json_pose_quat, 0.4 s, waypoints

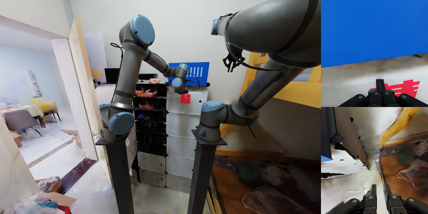R 224 -518 427, 31 -13 -94, -37 -93 0, 16. L 425 -217 224, 87 -35 -35, -38 -92 -2, 0. Camera -562 6 387, 95 0 -30, 0 -100 0
{"right": {"position": [0.224, -0.518, 0.427], "rotation": [0.033, 0.967, -0.188, 0.169], "gripper": 0.016}, "left": {"position": [0.425, -0.217, 0.224], "rotation": [0.102, 0.803, -0.168, 0.562], "gripper": 0.000}}

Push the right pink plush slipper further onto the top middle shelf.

{"right": {"rotation": [0.034, 0.967, -0.189, 0.169]}, "left": {"position": [0.430, -0.220, 0.223], "rotation": [0.107, 0.803, -0.159, 0.564]}}
